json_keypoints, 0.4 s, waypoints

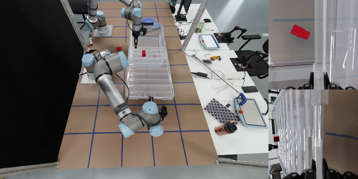R 535 -745 188, 3 87 -49, -2 -49 -87, 13. L 436 -170 193, -1 -18 -98, -3 -98 18, 19. Camera 411 -1118 995, 0 49 -87, 100 -1 0
{"right": {"points": [531.2, -849.1, 246.5, 535.2, -736.4, 202.1, 534.5, -752.8, 173.0]}, "left": {"points": [437.3, -148.5, 310.8, 435.2, -188.8, 196.2, 436.3, -150.8, 189.3]}}

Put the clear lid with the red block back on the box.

{"right": {"points": [536.0, -736.7, 271.0, 539.9, -627.4, 220.4, 539.5, -637.3, 203.0]}, "left": {"points": [441.1, -34.3, 336.6, 439.7, -65.6, 220.3, 440.3, -45.9, 216.8]}}
